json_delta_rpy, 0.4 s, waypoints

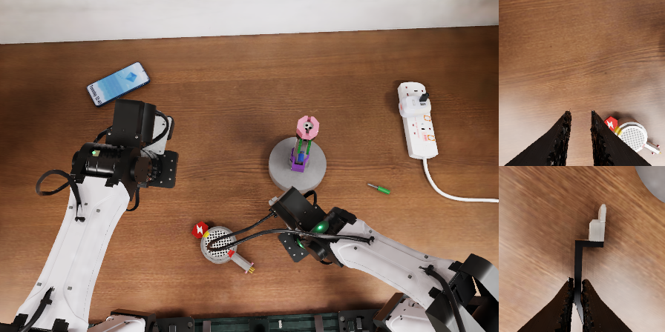R 195 -78 25, 18 11 -98, 53 -85 0, 7. L 314 196 176, 34 -6 -94, -17 -98 0, 22. Camera 33 24 906, 35 0 -94, -4 -100 -1

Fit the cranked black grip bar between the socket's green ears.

{"right": {"position": {"x": 13.5, "y": 43.7, "z": 6.2}, "rotation": {"roll": 1.3, "pitch": -2.5, "yaw": 14.8}, "grip": 0.00}, "left": {"position": {"x": -0.1, "y": 0.0, "z": 0.1}}}
